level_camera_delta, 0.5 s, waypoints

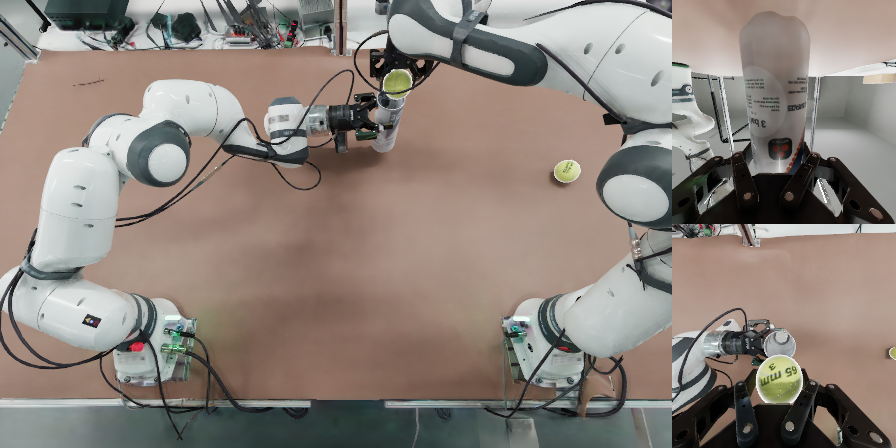R 136 696 624, 1 100 0, 100 -1 1, 68. L 139 836 654, 99 -13 1, -1 1 100, 74. Camera 1037, -2 93 36, 100 2 0

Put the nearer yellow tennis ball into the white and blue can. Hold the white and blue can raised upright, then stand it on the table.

R496529527500499500459 L500500500500500500460
